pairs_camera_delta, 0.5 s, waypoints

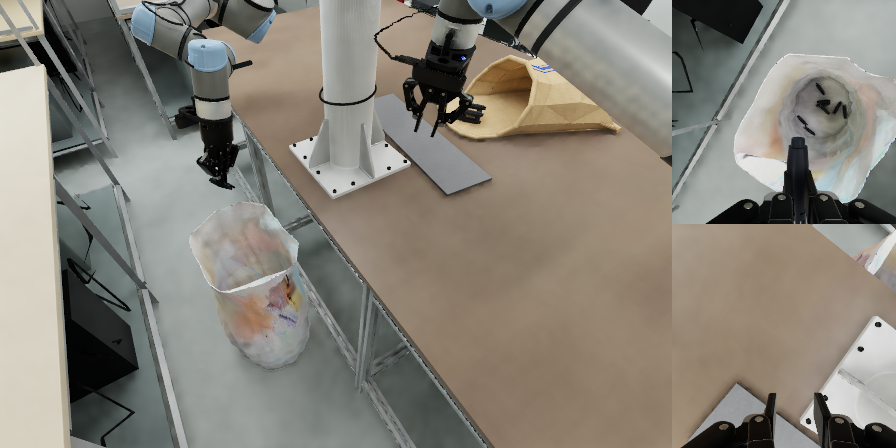R 190 -203 716, -8 64 77, -90 -37 22, 33. L -298 -111 882, -12 80 59, 41 -50 76, 12. Camera 634, -2 -66 -75

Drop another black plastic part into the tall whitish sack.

R: position x=+0 y=+0 z=+0 rotation rx=+0.1 ry=-0.1 rz=-0.2 grip=-1 | L: position x=+0 y=+0 z=+1 rotation rx=+0.0 ry=-0.2 rz=+0.1 grip=+21
